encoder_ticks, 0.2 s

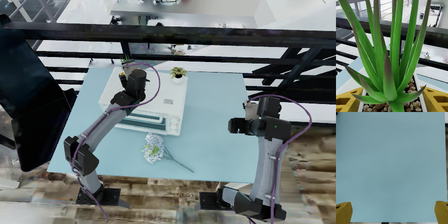R joints -13 76 97 -83 -6 -11, 271 -353 314, 48 0 -88, 0 -100 0, 79. L joints -31 106 105 -17 -51 -16, 501 162 380, 91 37 -20, 38 -92 3, 51. Camera -83 -32 979, 53 1 -85, 4 -100 1
1899,2914,3154,1102,1979,1921,79,1698,3252,3246,1850,1463,1866,51

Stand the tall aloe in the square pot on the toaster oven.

1899,2914,3154,1102,1979,1921,79,1760,3289,3234,1916,1550,1917,45
